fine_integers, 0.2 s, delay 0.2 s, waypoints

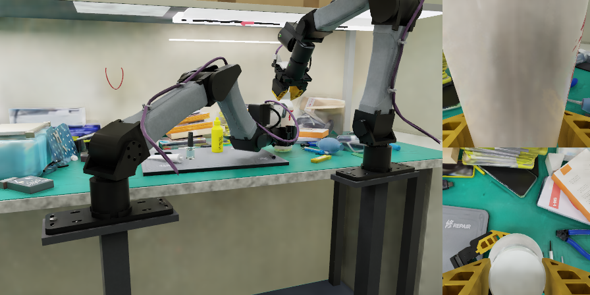R 365 -298 179, 55 -3 -83, -4 -100 1, 39. L 363 -296 63, 50 -87 -3, -87 -50 0, 58. Camera -582 382 238, 89 -42 -19, -43 -90 -1
36538,-29797,17907,29830,-527,9040,3899,36299,-29632,6312,16075,-9294,15673,5811

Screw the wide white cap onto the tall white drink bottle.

36409,-29992,18631,29982,-1329,8554,3330,36472,-29535,6302,16129,-9326,15812,5128
